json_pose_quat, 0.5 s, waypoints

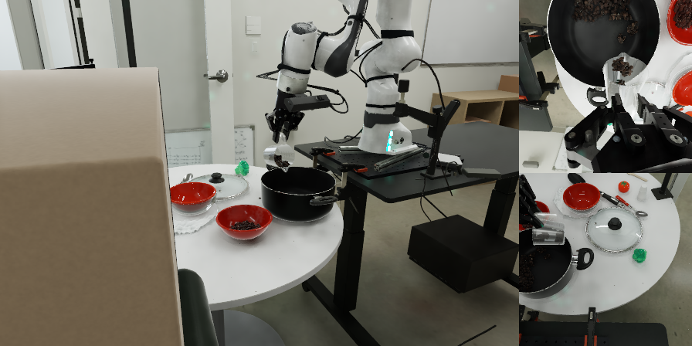R 425 31 239, 3 -29 -96, 100 9 1, 26. Camera 932 1039 552, -37 -86 -36, -92 39 0
{"arm": {"position": [0.425, 0.031, 0.239], "rotation": [0.112, 0.667, 0.730, -0.098], "gripper": 0.026}}

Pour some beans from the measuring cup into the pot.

{"arm": {"position": [0.423, -0.017, 0.255], "rotation": [-0.001, 0.688, 0.726, 0.003], "gripper": 0.000}}
